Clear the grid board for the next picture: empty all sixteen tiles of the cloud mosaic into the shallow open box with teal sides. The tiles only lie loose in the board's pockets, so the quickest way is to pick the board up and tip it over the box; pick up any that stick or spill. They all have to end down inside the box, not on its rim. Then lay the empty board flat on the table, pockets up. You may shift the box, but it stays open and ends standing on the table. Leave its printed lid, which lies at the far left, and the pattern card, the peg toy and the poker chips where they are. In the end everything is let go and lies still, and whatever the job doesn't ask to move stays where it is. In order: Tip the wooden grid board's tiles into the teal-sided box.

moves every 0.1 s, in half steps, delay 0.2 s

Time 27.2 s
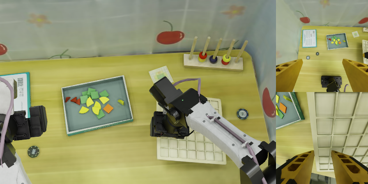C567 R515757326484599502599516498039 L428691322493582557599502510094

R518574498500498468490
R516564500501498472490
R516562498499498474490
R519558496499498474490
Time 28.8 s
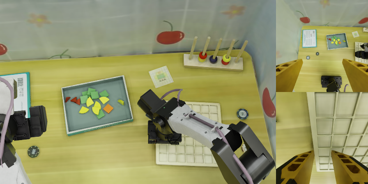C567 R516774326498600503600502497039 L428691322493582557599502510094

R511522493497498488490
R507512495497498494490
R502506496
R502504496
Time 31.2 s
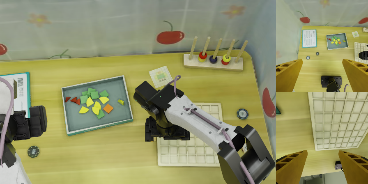C567 R519756324510599497600490500074 L428691322493582557599502510094

R493468507509500509500
R493468507509500509500
R491468507509500509500
R493470507509500509500
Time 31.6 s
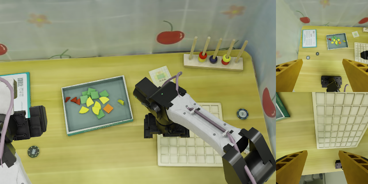C567 R518755324509600497600491500074 L428691322493582557599502510094

R493476505507500507500
R498488502
hold
hold
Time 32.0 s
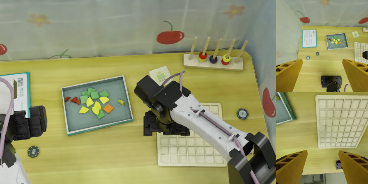C567 R518751326505600502600495499074 L428691322493582557599502510094

hold
hold
hold
hold
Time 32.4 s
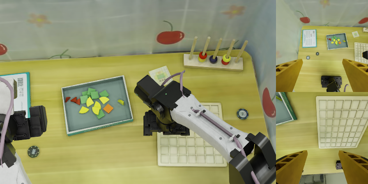C567 R518751325505600502600495499074 L428691322493582557599502510094

hold
hold
hold
hold
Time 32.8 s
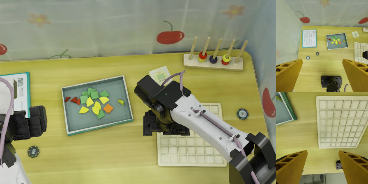C567 R517751325505600502600495499074 L428691322493582557599502510094

hold
hold
hold
hold
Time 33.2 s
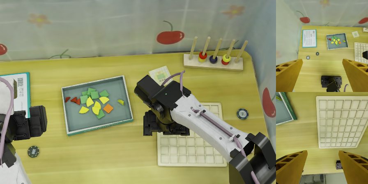C567 R517751325505600502600495499074 L428691322493582557599502510094

done
